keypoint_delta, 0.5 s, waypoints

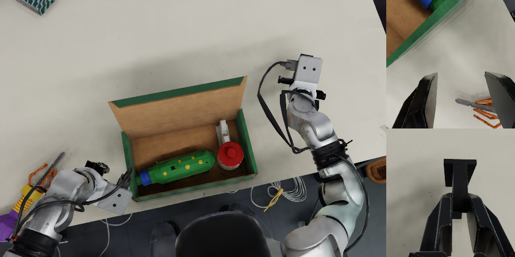R 266 857 390, 25 50 83, 97 -9 -24, 12. L -198 817 120, 5 98 21, -43 21 -88, 45. Camera 933, 0 96 27, 100 0 0

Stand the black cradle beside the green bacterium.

R543495426377450502351443533 L359521445580492510494486528
